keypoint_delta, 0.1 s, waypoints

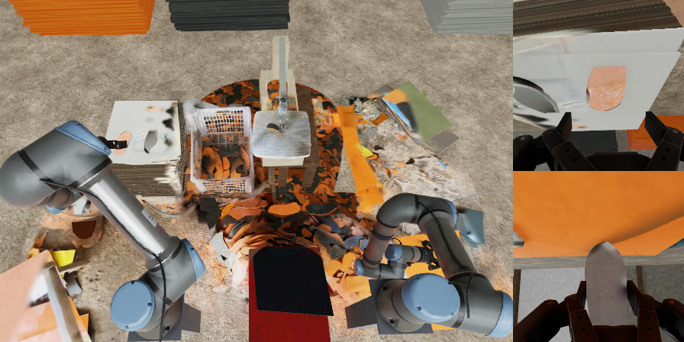R 865 1516 368, 92 39 3, -1 -3 100, 52. L -641 1084 768, 7 74 67, -99 0 10, 88. Camera 1073, -2 87 49, 100 2 0

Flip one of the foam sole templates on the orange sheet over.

R478517503485526539487529460 L499534492502487514502486514
